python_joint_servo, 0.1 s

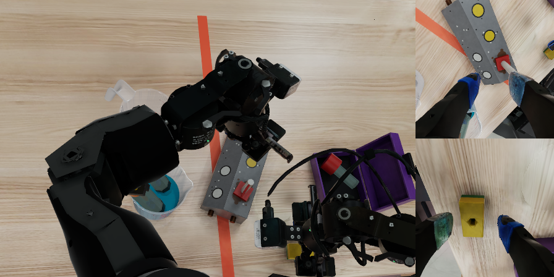R joints 18 39 -71 97 20 22 -67, 147 -123 27, 1 -4 -100, 100 -8 1, 45. L joints -55 -18 71 79 -66 6 75, 289 -17 147, 0 -29 -96, -75 -64 19, 30. Camera 1 202 865, 37 -20 -91, -8 -98 18
right.servo_j([0.306, 0.681, -1.231, 1.699, 0.341, 0.380, -1.176])
right.gripper.move(0.045)
left.servo_j([-0.959, -0.313, 1.247, 1.383, -1.148, 0.103, 1.306])
left.gripper.move(0.030)

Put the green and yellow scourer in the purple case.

right.servo_j([0.281, 0.659, -1.215, 1.655, 0.313, 0.403, -1.155])
right.gripper.move(0.046)
